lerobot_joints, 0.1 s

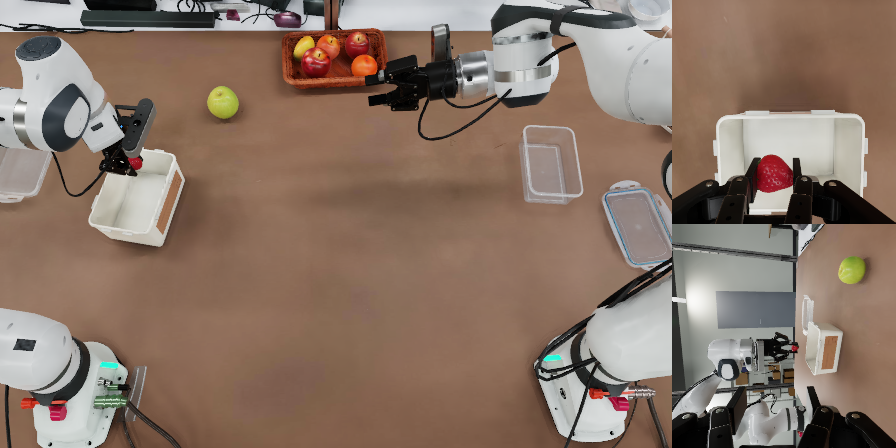R joints 2 14 22 -120 94 117 -43, 504 -85 335, -3 98 -17, 1 -17 -99, 60. L joints -10 -14 -3 -147 -5 133 93, 420 436 193, -3 -5 -100, -98 19 2, 33. Camera -156 -3 1145, 41 -1 -91, -1 -100 0
{"right_j1.pos": 1.7, "right_j2.pos": 14.1, "right_j3.pos": 22.4, "right_j4.pos": -120.0, "right_j5.pos": 94.2, "right_j6.pos": 116.8, "right_j7.pos": -43.4, "right_grip.pos": 68, "left_j1.pos": -10.4, "left_j2.pos": -13.8, "left_j3.pos": -3.0, "left_j4.pos": -147.0, "left_j5.pos": -5.4, "left_j6.pos": 133.4, "left_j7.pos": 92.5, "left_grip.pos": 37}

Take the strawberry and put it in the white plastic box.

{"right_j1.pos": 1.7, "right_j2.pos": 14.1, "right_j3.pos": 22.4, "right_j4.pos": -120.0, "right_j5.pos": 94.2, "right_j6.pos": 116.8, "right_j7.pos": -43.4, "right_grip.pos": 68, "left_j1.pos": -8.6, "left_j2.pos": -15.8, "left_j3.pos": -3.6, "left_j4.pos": -151.2, "left_j5.pos": -1.3, "left_j6.pos": 136.7, "left_j7.pos": 90.4, "left_grip.pos": 0}
